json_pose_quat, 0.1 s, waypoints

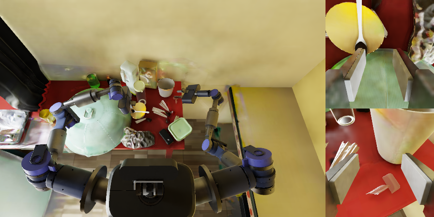R 657 -157 109, 33 74 -59, 91 -41 0, 47. L 484 172 188, -2 -14 -99, -100 5 1, 30. Camera -92 -32 1332, 46 -1 -89, 0 -100 1
{"right": {"position": [0.657, -0.157, 0.109], "rotation": [0.247, -0.748, -0.484, -0.380], "gripper": 0.047}, "left": {"position": [0.484, 0.172, 0.188], "rotation": [0.055, 0.689, -0.721, 0.046], "gripper": 0.030}}

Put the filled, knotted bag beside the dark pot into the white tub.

{"right": {"position": [0.649, -0.157, 0.115], "rotation": [0.236, -0.756, -0.485, -0.371]}, "left": {"position": [0.479, 0.182, 0.197], "rotation": [0.059, 0.691, -0.719, 0.051]}}
